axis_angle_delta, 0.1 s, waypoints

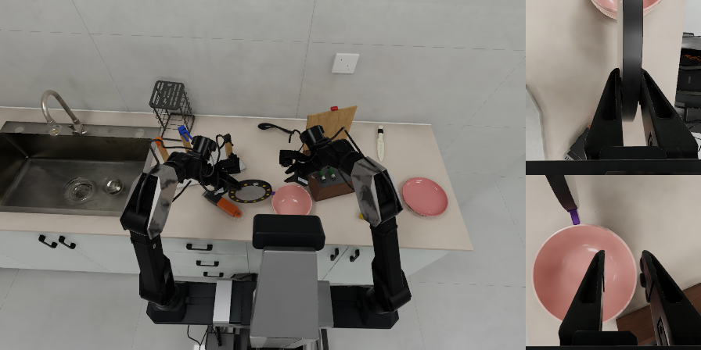R 367 -43 187, 12 57 -81, 99 -10 7, 26. L 314 130 200, 9 -69 -71, -99 -12 0, 11. Camera -172 47 1051, 53 0 -85, 2 -100 2

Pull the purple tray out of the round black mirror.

right position: -0.9 0.8 -0.7; rotation: -0.13 0.35 0.93 3.3; gripper: 2.6
left position: 0.0 0.0 -0.1; rotation: 0.79 0.60 -0.10 0.2; gripper: 0.0
